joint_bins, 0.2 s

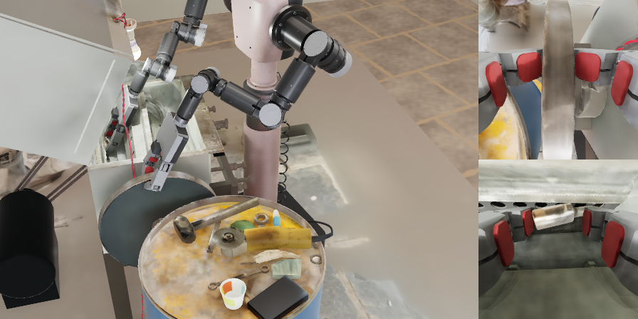R joints -59 108 -144 39 -14 -68 -106, 582 -292 -115, 42 -22 -88, -30 -95 10, 77. L joints -134 -83 139 -86 -21 86 -37, 619 278 82, 47 -12 -88, -25 -97 0, 12. Torso joints 148. Base. Head -10 60. Camera 1080 1779 1378, -38 -70 -61, -88 48 0

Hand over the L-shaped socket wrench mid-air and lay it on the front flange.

128 129 128 126 128 129 129 185 128 128 128 128 128 128 128 26 128 128 128 128 128 128
